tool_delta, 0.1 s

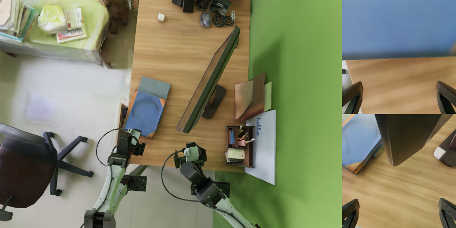R 75 913 -50, -21 72 66, 97 5 26, 97. L -195 1071 -15, 13 94 33, 95 -2 -31, 90. Camera 1111, 0 99 13, 100 0 0

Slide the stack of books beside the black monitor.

R506528485514494484501 L512497516503510498501
